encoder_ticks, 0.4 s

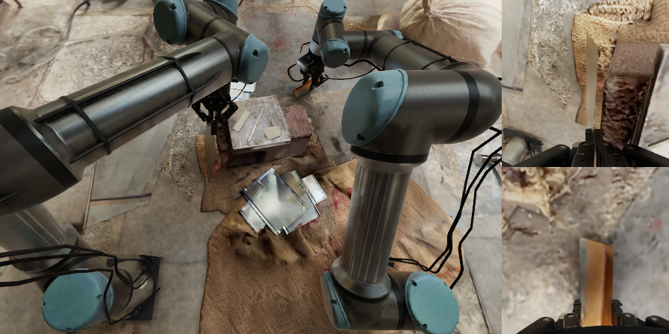R joints 90 -43 69 -116 -90 52, 759 -230 29, 0 0 -100, 79 62 0, 34. L joints 51 -67 82 -74 -102 131, 435 119 199, -52 15 -84, 16 -95 -27, 5. Camera 80 2 776, 38 1 -93, 1 -100 -1
3076,1558,2838,728,1025,2645,34,2627,1284,2985,1201,887,3537,5

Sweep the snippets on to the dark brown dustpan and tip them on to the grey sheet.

3091,1441,2848,829,1024,2508,0,2801,1121,3131,1088,740,3786,0
